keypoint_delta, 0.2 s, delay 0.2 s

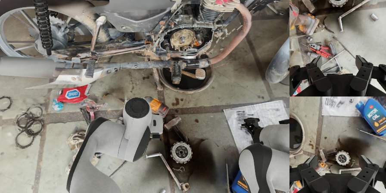R 400 806 247, -3 95 30, 25 30 -92, 85. L -12 895 278, -1 100 5, 1 5 -100, 69. Camera 1233, 2 89 46, 100 -2 0

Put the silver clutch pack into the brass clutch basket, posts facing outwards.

R595505458470455535497498566 L622594532505496501502504480
